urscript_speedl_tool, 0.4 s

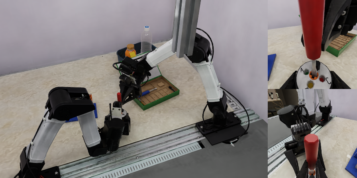R -59 787 853, -49 22 -85, -86 4 51, 15. L -64 851 837, 14 14 98, 99 0 -14, 56. Camera 909, 0 64 77, 100 1 0

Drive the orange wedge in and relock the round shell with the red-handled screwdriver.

speedl(in_tool([-0.001, -0.004, 0.003, -0.16, 0.01, 0.03]), a=5) # right
rq_move(255) # right
speedl(in_tool([0.000, 0.000, 0.000, 0.00, 0.00, 0.00]), a=5) # left
rq_move(213) # left
